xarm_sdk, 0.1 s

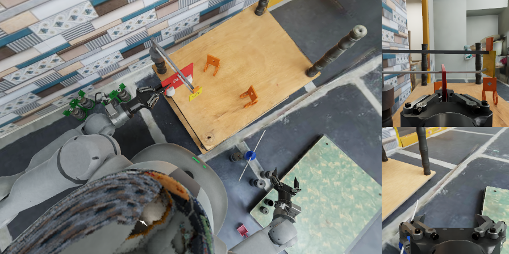R 427 -328 240, 79 23 -57, 26 -97 -2, 97. L 316 293 514, 97 -23 -1, -23 -97 -1, 6. Camera 128 8 1257, 16 14 -98, 67 -75 0
right.set_servo_cartesian([427.5, -327.8, 239.7, -177.9, -55.4, 13.4])
right.set_gripper_position(850)
left.set_servo_cartesian([315.8, 293.1, 514.0, -128.8, -89.1, -64.5])
left.set_gripper_position(53)

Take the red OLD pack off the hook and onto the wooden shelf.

left.set_servo_cartesian([325.6, 257.9, 516.0, 49.3, -89.9, -242.2])
left.set_gripper_position(0)
